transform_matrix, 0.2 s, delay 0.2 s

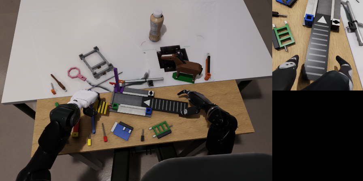R 445 -145 61, 13 63 -77, 99 -9 9, 73, tips 0 73 174, -2 158 178, -14 100 120, -32 100 119, -50 102 118. L 453 201 70, -6 -25 -97, 98 -22 0, 51, tips -2 90 167, -6 154 175, 7 102 116, 26 106 115, 44 111 111. Camera 117 64 872, 44 -3 -90, -8 -100 0
right matrix: 0.011 0.991 0.132 0.445 0.771 -0.092 0.630 -0.145 0.637 0.095 -0.765 0.061; gripper: 0.073; thumb: 0.000 0.073 0.174; index: -0.002 0.158 0.178; middle: -0.014 0.100 0.120; ring: -0.032 0.100 0.119; little: -0.050 0.102 0.118
left matrix: 0.212 0.976 -0.056 0.453 0.942 -0.219 -0.254 0.201 -0.260 0.001 -0.966 0.070; gripper: 0.051; thumb: -0.002 0.090 0.167; index: -0.006 0.154 0.175; middle: 0.007 0.102 0.116; ring: 0.026 0.106 0.115; little: 0.044 0.111 0.111

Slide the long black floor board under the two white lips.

right matrix: -0.234 0.968 0.088 0.459 0.770 0.129 0.625 -0.157 0.594 0.214 -0.776 0.057; gripper: 0.050; thumb: -0.001 0.082 0.174; index: -0.002 0.148 0.179
left matrix: 0.211 0.976 -0.056 0.453 0.942 -0.218 -0.255 0.201 -0.261 0.001 -0.965 0.070; gripper: 0.003; index: -0.006 0.153 0.175
